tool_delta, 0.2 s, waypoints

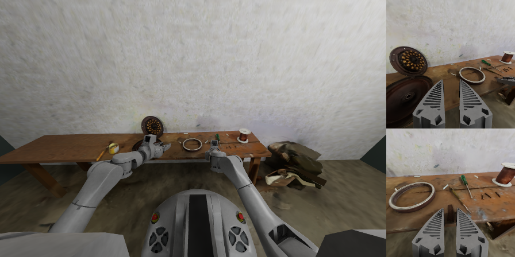R 132 575 620, 6 59 80, 100 0 -7, 38. L -192 470 588, 26 41 88, 96 1 -29, 49. Base. Camera 594, 0 50 86, 100 1 0

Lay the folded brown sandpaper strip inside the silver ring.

R504497500500501501502 L500500500500500500501 B500500500
